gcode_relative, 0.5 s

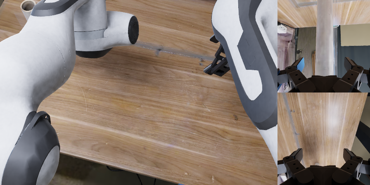R 551 -100 365, 0 35 -94, -100 1 0, 85. L 614 394 249, 15 90 -41, -99 16 -2, 85. Camera 115 -26 1042, 40 10 -91, 24 -97 0

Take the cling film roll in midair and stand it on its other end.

T1 G91 G1 X0.0 Y0.0 Z0.0 A0.0 B0.0 C0.0 S84.7
T2 G91 G1 X-9.7 Y-57.8 Z22.2 A0.0 B0.0 C0.0 S85.0
